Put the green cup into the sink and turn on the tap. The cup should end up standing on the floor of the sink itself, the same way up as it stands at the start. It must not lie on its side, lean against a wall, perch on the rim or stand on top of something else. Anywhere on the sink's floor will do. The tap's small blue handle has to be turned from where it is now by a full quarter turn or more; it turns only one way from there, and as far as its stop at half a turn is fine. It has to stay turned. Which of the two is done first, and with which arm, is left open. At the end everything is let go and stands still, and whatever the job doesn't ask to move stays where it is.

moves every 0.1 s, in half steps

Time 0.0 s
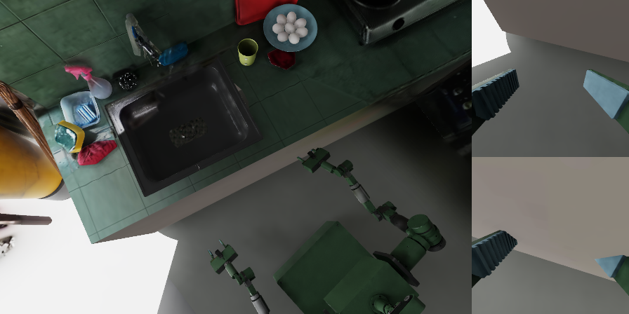C579 R599946346449566555574500568086e695913248 L461963203451568555573497569086e549915098 E500510

R510498492e508502494 B500500499
R530486473e530504476 L503500503
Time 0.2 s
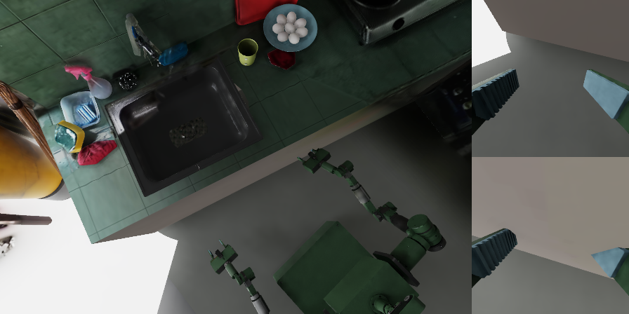C579 R601946344449566555574500568086e697914246 L461963203451568555573497569086e549915098 E500510

R557476447500502503500e557506452 L503500503
R577466424e579504434
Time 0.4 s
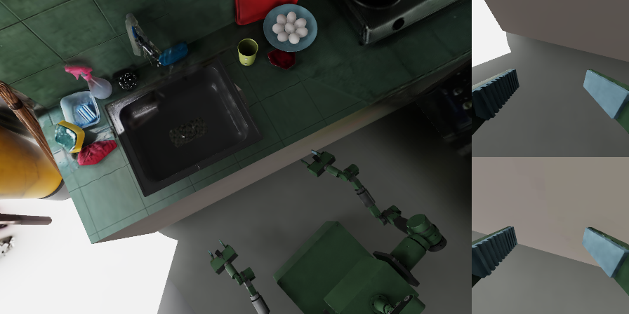C579 R608942337449566555574501567086e703914240 L461963203451568555573497569086e549915098 E500510

R587458409e589498427
R585452404e590490425
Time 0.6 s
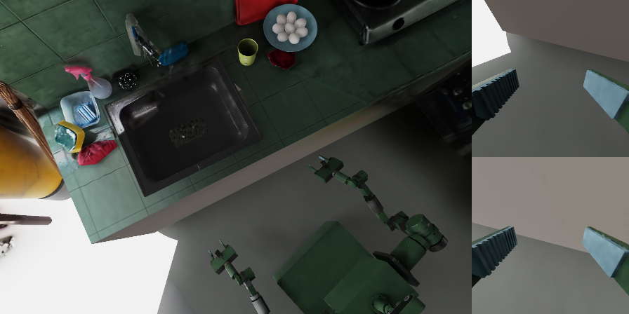C579 R617937327449566555574501567086e713914232 L461963203451568555573497569086e549915098 E500510

R577452408501498499500e582484431
R559458424e566482446
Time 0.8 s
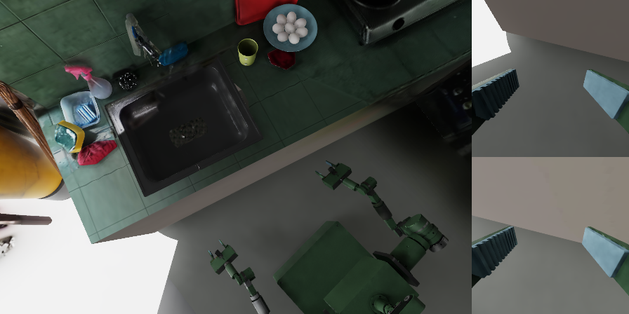C579 R625932318449566555574501567086e721912225 L461963203451568555573497569086e549915098 E500510

R535474453501498499500e541488467
R511490483e515494489
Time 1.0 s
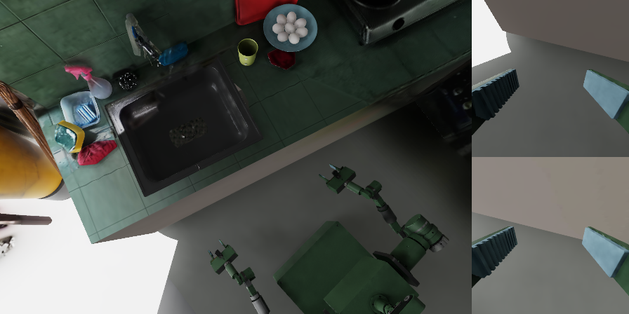C579 R628930314449566555574500568086e725911222 L461963203451568555573497569086e549915098 E500510

R500496497
R497496503
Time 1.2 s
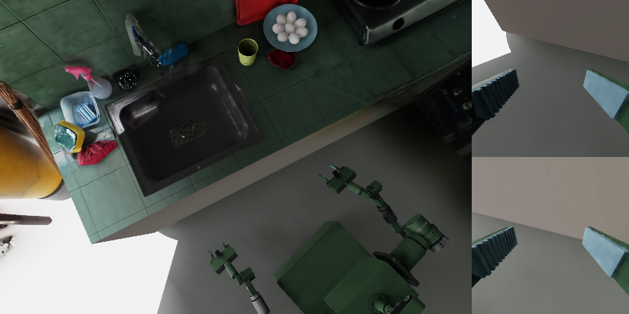C579 R629930314449566555574500568086e725911222 L460963203451568555573497569086e549915098 E500510

R496496502
R496496502
R497496500
R499496501
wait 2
L496498499e497500497
L488496495501500501500e488498492
L477492490502498504500e479496484
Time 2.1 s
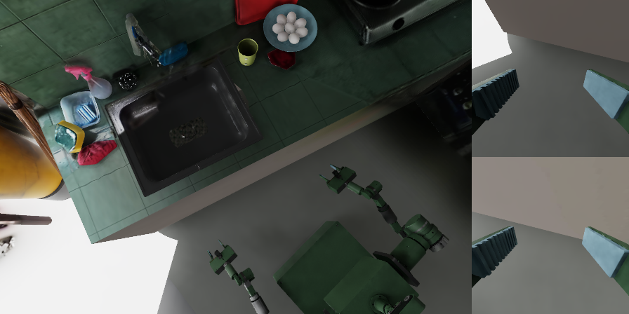C579 R629930314449566555574500568086e725911222 L459962202450567555572497569086e548915097 E500510

L462488482503498506500e468494476
L450484478505500507500e458490466
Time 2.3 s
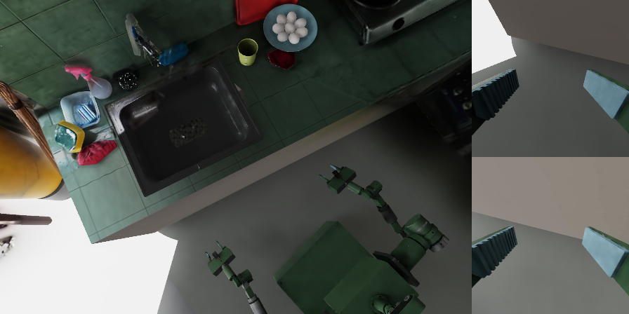C579 R629930314449566555574500568086e725911222 L455961200449565556572498569086e544914094 E500510

L439478471505498510500e446486458
L429472468505498510500e437480453
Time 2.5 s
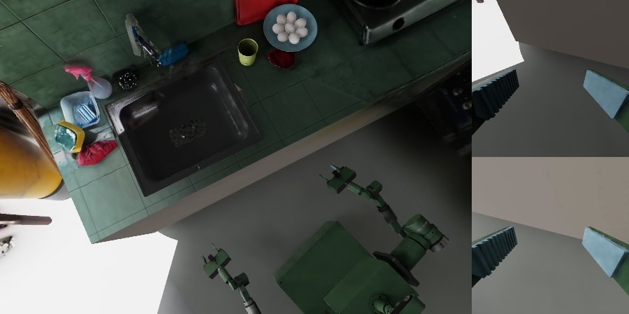C579 R629930314449566555574500568086e725911223 L447958197446562556571499570086e538913089 E500510

L422464464506500511500e428474448
L415456460508500512500e421466441
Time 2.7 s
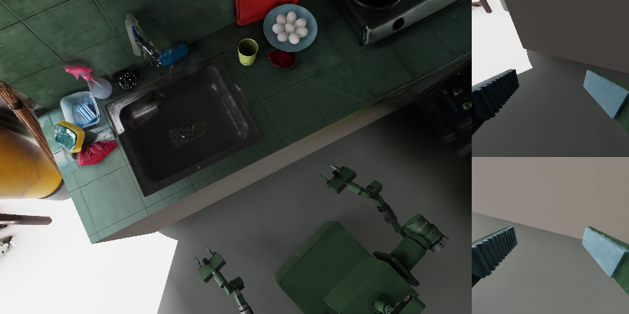C579 R629930314449566555574500568086e725911223 L438954193443558558571500570086e530910083 E500510

L409448457508500512500e415456439
L403436455508502512500e409446436
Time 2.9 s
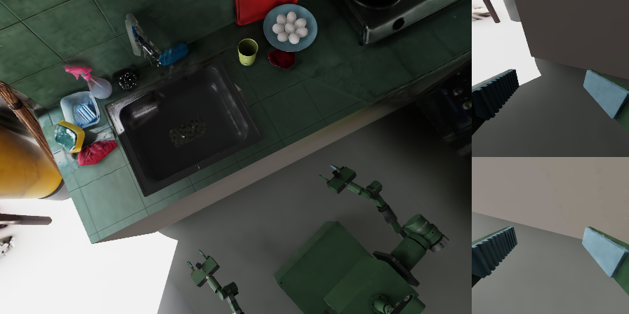C579 R629930314449566555574500568086e725911223 L429948188441554560571500570086e520904076 E500510

L400426452508504512500e407434433
L400416449509504511500e405420435
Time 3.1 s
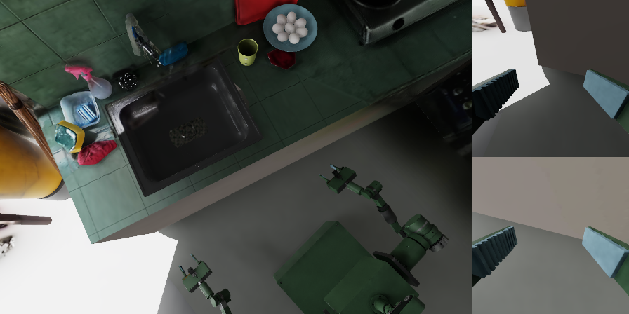C579 R629930314449566555574500568086e725911223 L418939183439549563572501569086e510897069 E500510

L400404449509504511500e405406435
L402392450507506510500e407392439
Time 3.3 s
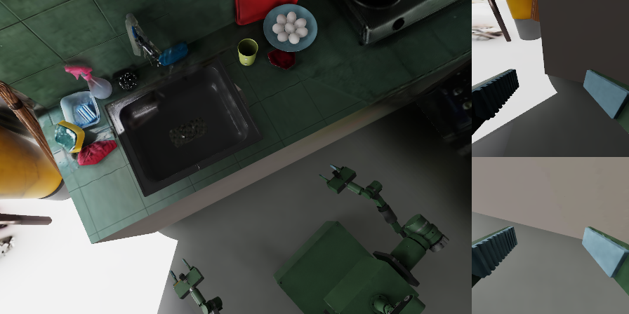C579 R629930314449566555574500568086e725911223 L407929178439544566573501568086e500886062 E500510

L406380452506508511500e410378442
L412368454507508510500e417366446
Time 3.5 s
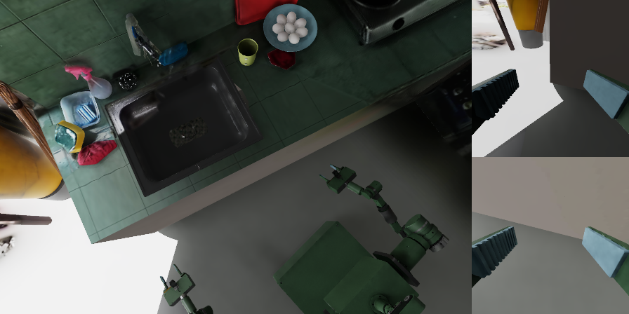C579 R629930314449566555574500568086e725911223 L398915173439540569575500566086e491873056 E500510

L419360455506508508500e426354454
L426348459505508507500e435342462
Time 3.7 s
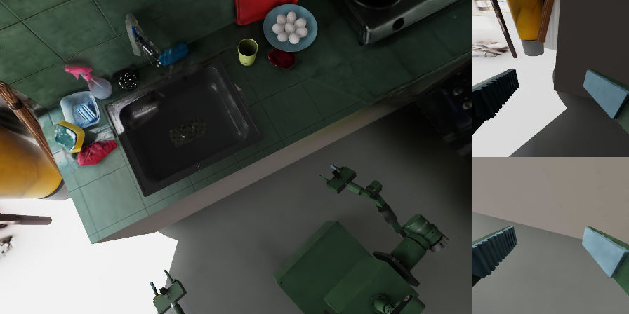C579 R629930314449566555574500568086e725911223 L389900169441537572577500564086e483857051 E500510

L435340462503512506500e446332470
L446330467502512504500e459324479
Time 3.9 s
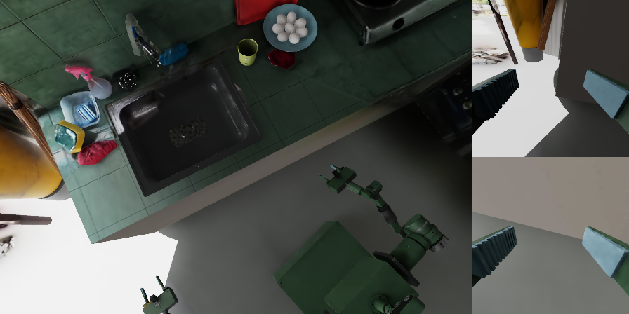C579 R629930314449566555574500568086e725911223 L383883165443535575580500560086e478839049 E500510

L459326473500510503500e471316490
L474320481501510499500e486314501
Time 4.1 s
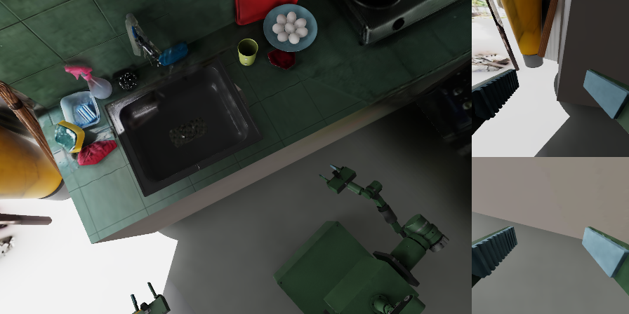C579 R629930314449566555574500568086e725911223 L380864163447534577582499557086e476819048 E500510

L485316486499510499500e503316511
L497312492496508499500e519322520
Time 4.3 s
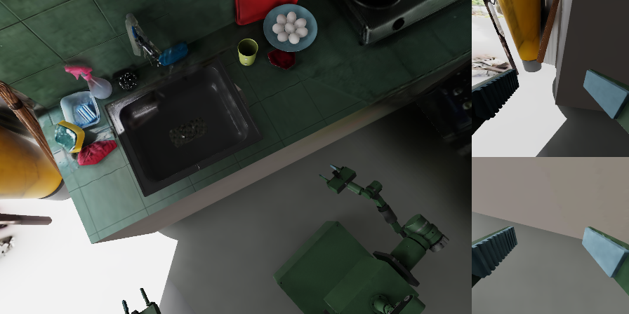C579 R629930314449566555574500568086e725911223 L378843161449535579584498555086e476799050 E500510

L513324501491508498500e531322534
L527324506491508498500e546330542
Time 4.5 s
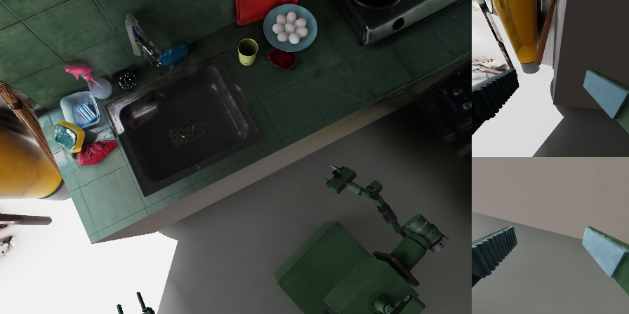C579 R629930314449566555574500568086e725911223 L381824162453538580586498552086e480780053 E500510

L542326514491506498500e557338550
L553332522493504496500e569348558
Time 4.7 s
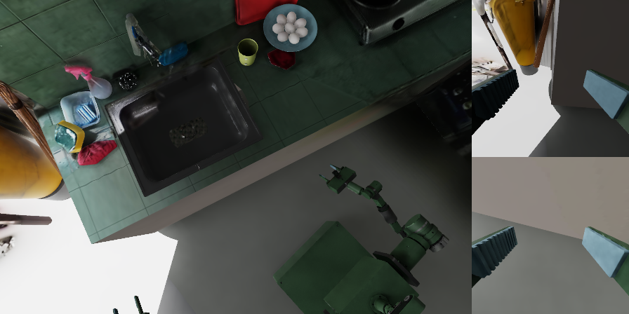C579 R629930314449566555574500568086e725911223 L385805164455541579586498550086e487764059 E500510

L561340526491504495500e578362566
L572352531488502495500e587376571
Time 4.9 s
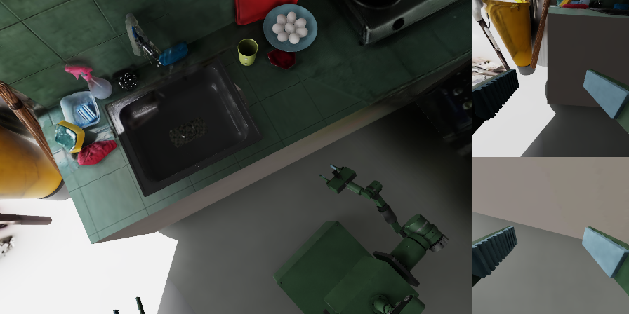C579 R629930314449566555574500568086e725911223 L393789167457544579587497549086e496749066 E500510

L581364536487500496500e592388574
L588376540487500496500e597402578
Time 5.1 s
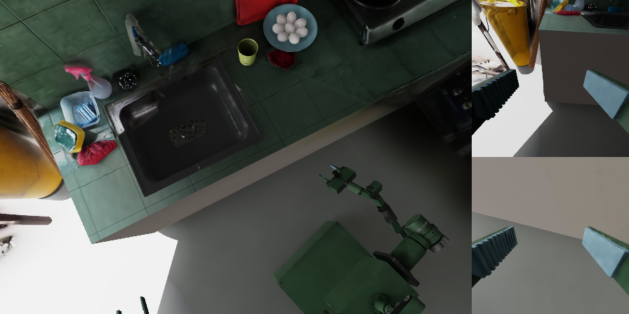C579 R629930314449566555574500568086e725911223 L402775171458549577587497549086e506738074 E500510

L591390543488498495500e598416579
L592402544488498495500e598430579
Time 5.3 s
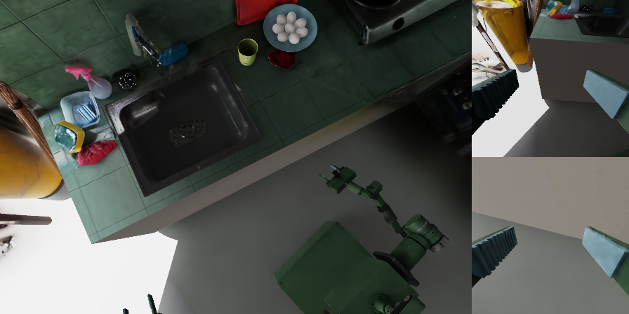C579 R629930314449566555574500568086e725911223 L412764176459553574586496550086e516729083 E500510

L592416544487496496500e595444577
L591428543489496498500e592456574
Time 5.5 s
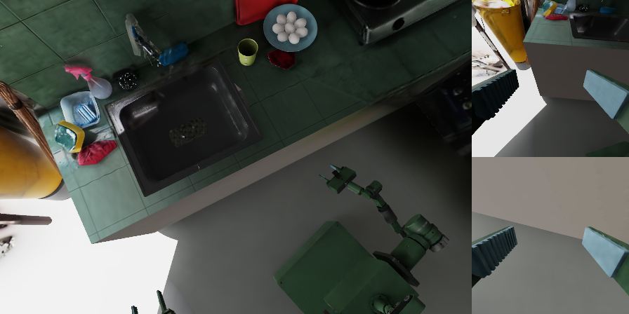C579 R629930314449566555574500568086e725911223 L422755181459557571586497552086e526724091 E500510

L590438541489496498500e588466570
L582450540489494498500e581476566
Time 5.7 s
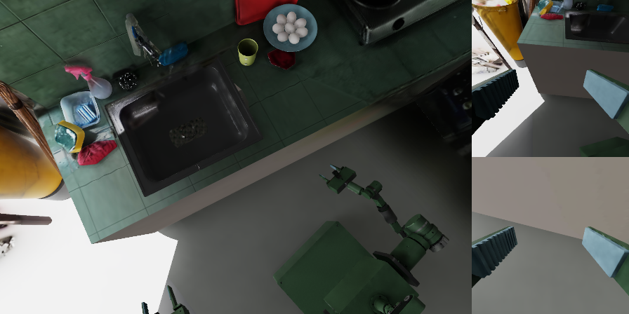C579 R629930314449566555574500568086e725911223 L432749185458560568585498553086e535720098 E500510

L577460538491496498500e575484560
L572468534491496498500e566490555
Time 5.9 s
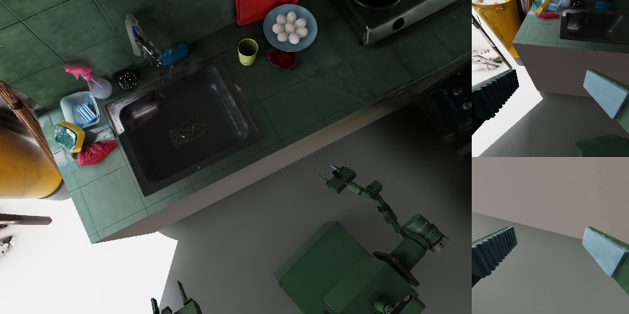C579 R629930314449566555574500568086e725911223 L440745189458563565584498555086e543719105 E500510

L561476529491494498500e557494547
L551482525493496499500e547498538
